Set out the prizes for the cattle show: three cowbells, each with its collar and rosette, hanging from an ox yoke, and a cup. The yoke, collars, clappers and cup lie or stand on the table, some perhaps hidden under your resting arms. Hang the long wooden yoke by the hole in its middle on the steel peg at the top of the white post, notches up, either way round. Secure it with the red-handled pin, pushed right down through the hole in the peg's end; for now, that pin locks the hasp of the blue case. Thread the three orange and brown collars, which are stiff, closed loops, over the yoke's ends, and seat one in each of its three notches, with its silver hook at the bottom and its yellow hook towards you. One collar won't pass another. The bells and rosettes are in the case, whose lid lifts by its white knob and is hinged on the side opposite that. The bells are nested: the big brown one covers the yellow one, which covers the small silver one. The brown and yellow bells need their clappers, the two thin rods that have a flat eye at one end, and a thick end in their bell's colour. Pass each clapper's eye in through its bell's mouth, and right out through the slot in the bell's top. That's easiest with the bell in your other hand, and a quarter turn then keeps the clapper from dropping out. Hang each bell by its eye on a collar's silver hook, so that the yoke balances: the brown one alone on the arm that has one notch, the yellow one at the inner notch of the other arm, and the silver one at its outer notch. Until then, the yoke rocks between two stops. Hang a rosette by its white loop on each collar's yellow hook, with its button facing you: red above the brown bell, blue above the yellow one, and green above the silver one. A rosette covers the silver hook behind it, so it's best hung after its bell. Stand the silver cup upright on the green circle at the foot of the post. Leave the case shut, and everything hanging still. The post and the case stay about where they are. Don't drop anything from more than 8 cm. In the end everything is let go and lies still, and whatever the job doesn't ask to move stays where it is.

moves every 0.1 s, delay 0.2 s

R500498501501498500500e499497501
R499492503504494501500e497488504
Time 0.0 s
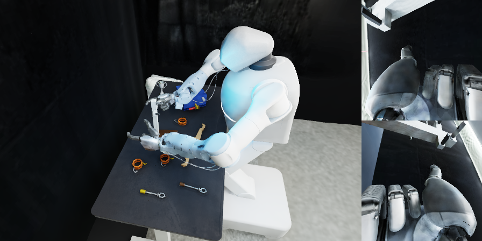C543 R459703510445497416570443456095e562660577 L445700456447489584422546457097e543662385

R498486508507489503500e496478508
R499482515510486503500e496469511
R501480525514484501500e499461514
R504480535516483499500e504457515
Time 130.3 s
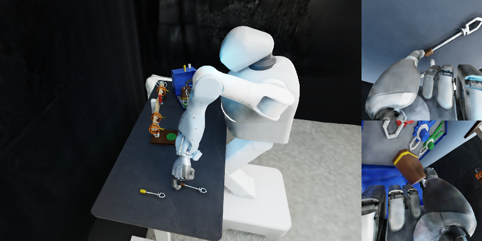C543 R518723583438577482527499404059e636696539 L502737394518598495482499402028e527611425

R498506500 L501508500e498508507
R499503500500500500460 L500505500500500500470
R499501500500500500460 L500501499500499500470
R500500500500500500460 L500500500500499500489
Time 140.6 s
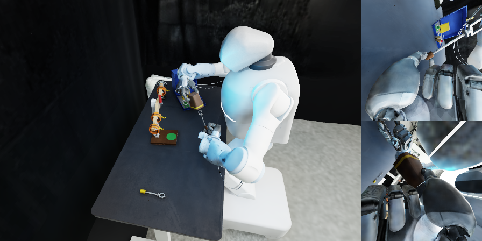C543 R519679498554541426584483552046e586677580 L541727481453524585580470552013e561664368

L497495498501500501490
L494491495
L493490494501500502490
L493490495
L494489499
L494488503e504500498
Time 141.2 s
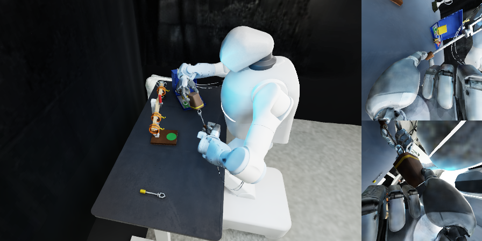C543 R519679498554541426584483552046e586677580 L539722479453522585580471552013e562663366

L494488504e505502498
L497492502
L497491502
L495489503
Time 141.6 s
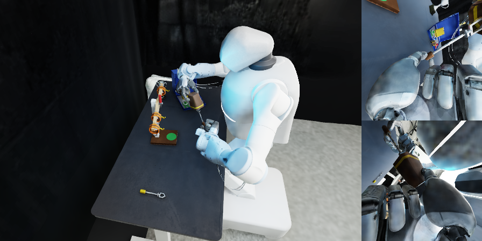C543 R519679498554541426584483552046e586677580 L537718481453522585580470552013e563662366

L494488504
L496491503
L496490503
L495488503e503502499
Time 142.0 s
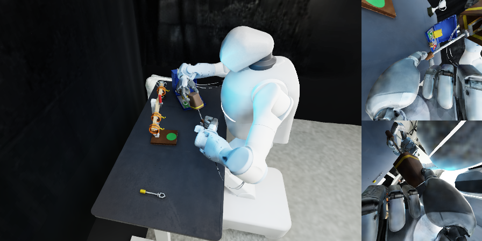C543 R519679498554541426584483552046e586677580 L535713482453522585580470552013e562661365

L495488503e503502499
L497492502
L496491503
L495489504
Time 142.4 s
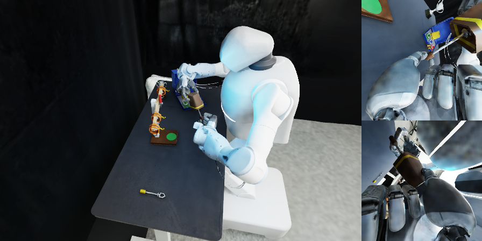C543 R519679498554541426584483552046e586677580 L533708483453522585580470552013e563661365

L495488504
L496490503
L497493502
L497495501
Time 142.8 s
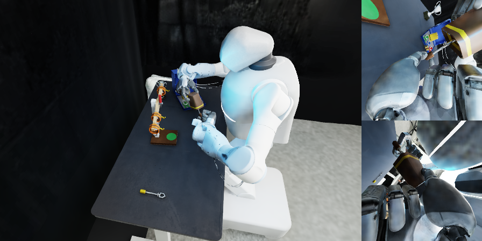C543 R519679498554541426584483552046e586677580 L531704485453522585580470552013e562660365

L497495501
L498494502
L498494502
L497494502
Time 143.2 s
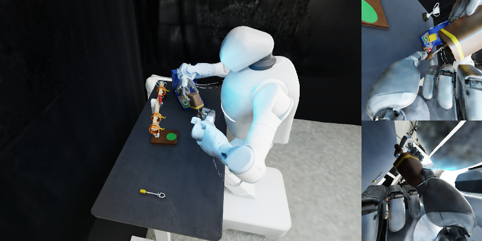C543 R519679498554541426584483552046e586677580 L531701486453522585580470552013e561659365

L497494502
L497494502
L498497501
hold
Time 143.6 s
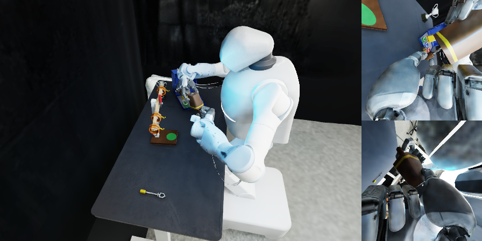C543 R519679498554541426584483552046e586677580 L530699486453522585580471552013e560659365

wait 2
L498495501
L496492502
L496493502
L497493503
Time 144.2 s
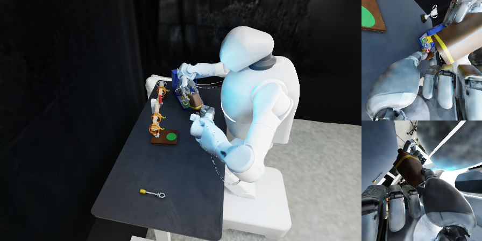C543 R519679498554541426584483552046e586677580 L529697487453522585580471552013e560659365

L497492503
L497492502
L498496501
hold
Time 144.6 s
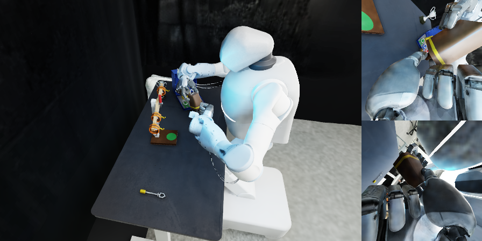C543 R519679498554541426584483552046e586677580 L528694488453522585580471552013e559658366

hold
hold
R496499503501505500490 L494499502498496503490
R491498505502509499490 L488498504496492505490
R490498505503509499490 L487498505496492505490
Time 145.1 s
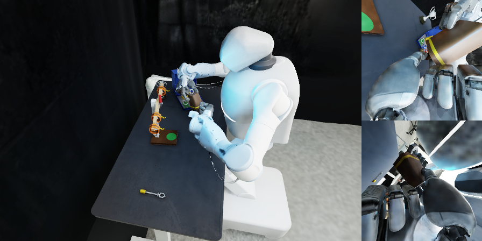C543 R518678499551541425586483549046e586676580 L526694488450523584580473554013e558658366

R490497505503509500490e504485513 L488498505497492505490
R490497505502509500490e504483515 L488497505497492505490
R490497507502509500490 L488496505497493504490
R494498504501506500490 L493497503498496502490
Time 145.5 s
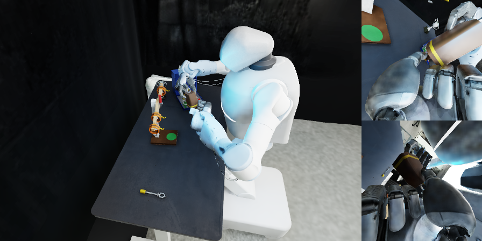C543 R514677501541544420591480536046e589674584 L521693490438523575574483565013e558658367

R494499503502506499490 L493498503498495503490
R491498505502508499490 L489498504497493505490
R490497506502509500490 L488497505496492505490
R494499504501506500490 L492498504497495503490
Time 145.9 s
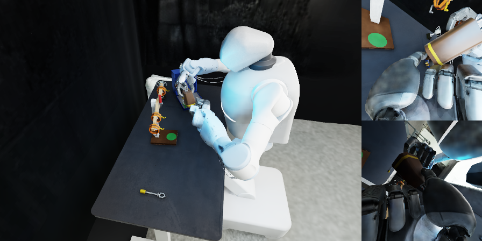C543 R510676503533545417594479525046e591671586 L517692492431522569568489572013e556659368

R494499503501506499490 L493498504498496503490
R491498504502508499490 L489498504497493505490
R490497506502509499490 L488497505497492505490e498511509
R494499504501506500490 L493498503498496503490e500509506
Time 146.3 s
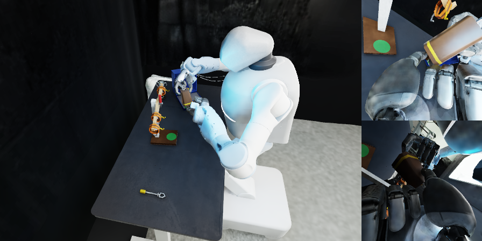C543 R507675505523547415596477514046e592671587 L512691493423521560561497579013e554661371

R494500503501505500490 L494499503498496503490
R492499504502507499490 L490498504498494505490
R492498505502508499490 L490497505498494505490
R493499504501507499490 L492498504498495503490
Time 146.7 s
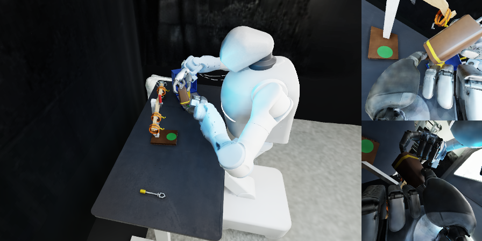C543 R504674506515548414597477504046e594670587 L508690495417518553554503584013e553664374

R494499503501506499490 L493498504498495503490
R494499503501505499490 L493498503498495504490
R494499503501505500490 L494498503499496503490
R495499503501505500490 L494498503499496503490
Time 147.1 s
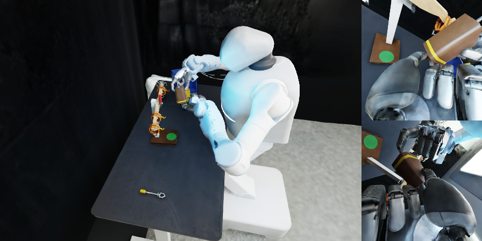C543 R501673508508549413597475495046e594669588 L505689496412515545547508588013e551666377

R496500503501504499490 L494499503498497503490
R496500503501504499490 L495499502499497502490
R497499502501503500490 L496498502
R497500502501503500490e499494504 L497499502499498502490
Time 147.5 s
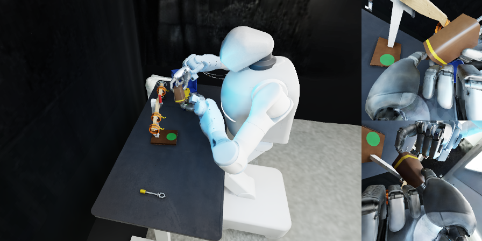C543 R499673509502550413596475488046e595669588 L502689497409513540542511590013e550667380

R497500501500503499490e499493504 L496499501499498502490
R497500502501502499490 L497499501499498502490e493494503
R497500502501502500490 L497499501499498502490e492493503
R497500501500503500490 L496498502499498502490
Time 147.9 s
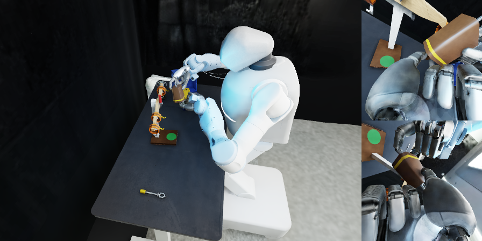C543 R498673509500550414595474485046e595668589 L501689498408511537539513591013e549667381

R497500502500503500490 L497499502
R497500502501502500490 L497499502499498502490
R497500501501503499490 L497499501499498502490
R497500501500503499490e499493504 L497498501500498502490
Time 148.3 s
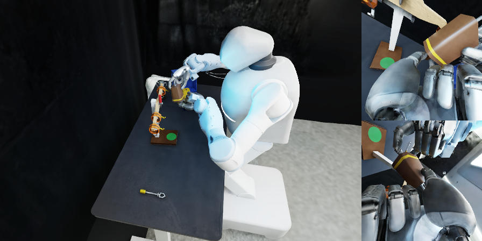C543 R497672510497551414595475481046e595667589 L500688498407510534536515592013e547666383

R498500502500502500490e499491505 L496498501500498502490e492493504
R498499502501502500490 L497499502499498502490e491492504
R497499501501503500490 L496498502499498502490
L498499501
